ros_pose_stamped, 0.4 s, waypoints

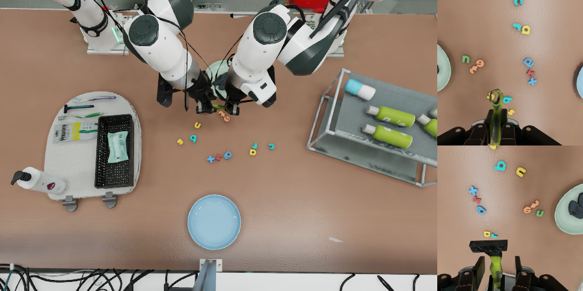R 483 5 288, -2 37 -93, -100 0 2, 42. L 488 55 280, -1 -18 -98, 100 0 0, 14. Camera 882 21 1035, -33 0 -95, 0 100 1
right_pose: {position: {x: 0.4833, y: 0.0048, z: 0.2878}, orientation: {x: -0.694, y: 0.695, z: 0.141, w: 0.128}}
right_gripper: {position: 0.0419}
left_pose: {position: {x: 0.4885, y: 0.0549, z: 0.2800}, orientation: {x: 0.705, y: 0.703, z: -0.065, w: 0.061}}
left_gripper: {position: 0.0137}

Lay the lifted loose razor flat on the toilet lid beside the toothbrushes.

right_pose: {position: {x: 0.4883, y: 0.0120, z: 0.2814}, orientation: {x: -0.697, y: 0.691, z: 0.136, w: 0.134}}
right_gripper: {position: 0.0007}
left_pose: {position: {x: 0.4880, y: 0.0540, z: 0.2800}, orientation: {x: 0.706, y: 0.703, z: -0.065, w: 0.061}}
left_gripper: {position: 0.0002}
